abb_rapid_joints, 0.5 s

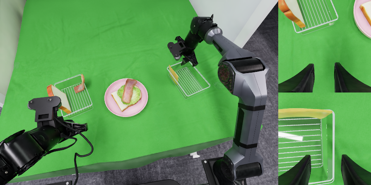R joints 0 131 -112 6 67 -107, 495 -287 93, 12 9 -99, 96 25 14, 37. L joints -46 59 -38 27 54 -59, 210 205 198, 52 0 -86, -3 -100 -2, 24. Camera 11 1 692, 49 -8 -87, -17 -99 0
T_ROB_R: MoveAbsJ [0.5,131.4,-112.5,6.0,67.1,-107.3], vmax, fine, tool0;
T_ROB_R: g_MoveTo 37.3;
T_ROB_L: MoveAbsJ [-45.8,58.7,-38.1,27.3,54.4,-58.9], vmax, fine, tool0;
T_ROB_L: g_MoveTo 24.4;

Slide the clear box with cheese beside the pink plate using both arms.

T_ROB_R: MoveAbsJ [-0.5,134.7,-116.7,6.2,69.3,-109.1], vmax, fine, tool0;
T_ROB_R: g_MoveTo 37.8;
T_ROB_L: g_MoveTo 25.3;
